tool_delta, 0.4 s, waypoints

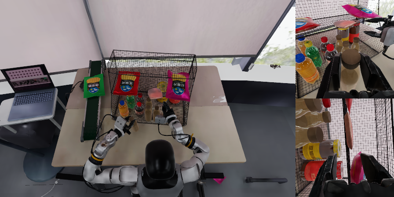R 85 911 555, -33 11 94, 7 -99 14, 37. L -98 878 447, 59 18 79, 80 0 -60, 26. Camera 1129, -1 83 55, 100 1 0

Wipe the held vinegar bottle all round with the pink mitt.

R464488447502497537501 L490536555507496498474
